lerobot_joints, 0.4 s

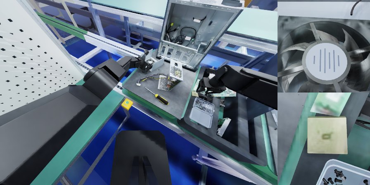R joints -41 65 60 -109 -78 -51 73, 469 -378 68, 4 -1 -100, -21 -98 0, 53. L joints 57 4 -45 19 26 -31 -14, 773 -54 20, 52 -64 -56, -78 -63 0, 93. Torso joints 31. Base. Camera 218 24 485, 51 -1 -86, 0 -100 0
{"right_j1.pos": -40.6, "right_j2.pos": 65.3, "right_j3.pos": 60.2, "right_j4.pos": -108.6, "right_j5.pos": -78.3, "right_j6.pos": -51.0, "right_j7.pos": 72.9, "right_grip.pos": 53, "left_j1.pos": 57.5, "left_j2.pos": 4.0, "left_j3.pos": -45.2, "left_j4.pos": 19.0, "left_j5.pos": 26.0, "left_j6.pos": -31.3, "left_j7.pos": -13.6, "left_grip.pos": 93, "t1.pos": 31.1, "forward.pos": 0.0, "left.pos": 0.0, "turn_left.pos": 0.0}

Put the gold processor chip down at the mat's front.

{"right_j1.pos": -40.7, "right_j2.pos": 64.8, "right_j3.pos": 60.3, "right_j4.pos": -107.7, "right_j5.pos": -78.6, "right_j6.pos": -50.5, "right_j7.pos": 71.4, "right_grip.pos": 53, "left_j1.pos": 57.5, "left_j2.pos": 3.9, "left_j3.pos": -45.2, "left_j4.pos": 20.2, "left_j5.pos": 26.0, "left_j6.pos": -31.1, "left_j7.pos": -16.5, "left_grip.pos": 94, "t1.pos": 31.1, "forward.pos": 0.0, "left.pos": 0.0, "turn_left.pos": 0.0}
